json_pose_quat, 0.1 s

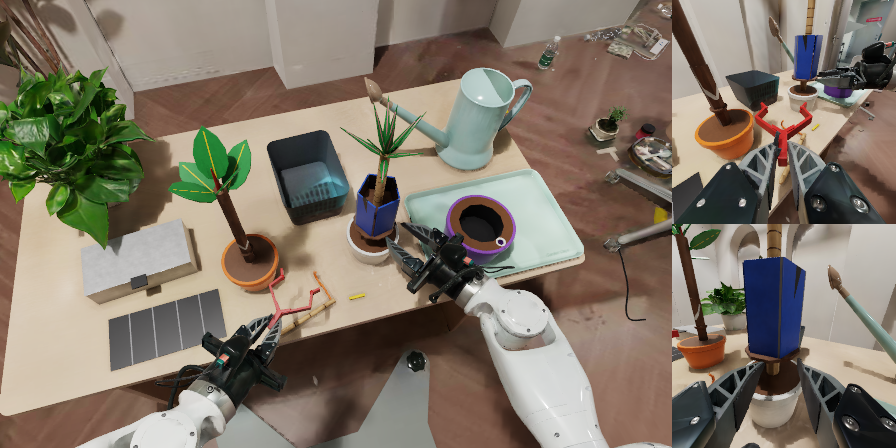R 445 -198 107, 83 56 -10, 56 -83 1, 39. L 323 65 114, 69 -59 -42, -65 -76 0, 10. Camera 104 0 817, 48 -10 -87, -20 -98 0
{"right": {"position": [0.445, -0.198, 0.107], "rotation": [0.193, -0.708, -0.221, -0.643], "gripper": 0.039}, "left": {"position": [0.323, 0.065, 0.114], "rotation": [0.185, 0.791, -0.290, 0.506], "gripper": 0.010}}

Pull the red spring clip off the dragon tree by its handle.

{"right": {"position": [0.441, -0.216, 0.113], "rotation": [0.172, -0.715, -0.225, -0.640], "gripper": 0.040}, "left": {"position": [0.317, 0.085, 0.098], "rotation": [0.177, 0.800, -0.278, 0.502], "gripper": 0.000}}
